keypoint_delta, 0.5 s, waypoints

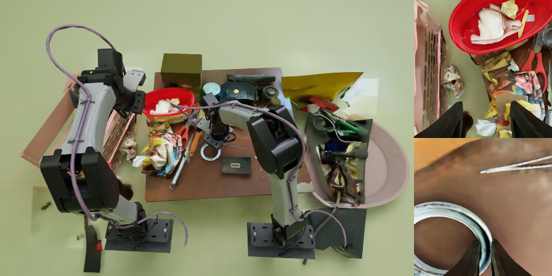R 40 835 434, -6 100 3, 61 1 79, 9. L -228 636 475, 9 91 41, 98 1 -22, 39. Camera 850, 0 87 48, 100 0 0

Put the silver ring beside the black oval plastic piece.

R519418491500501509494500502 L500500500504500499496500501
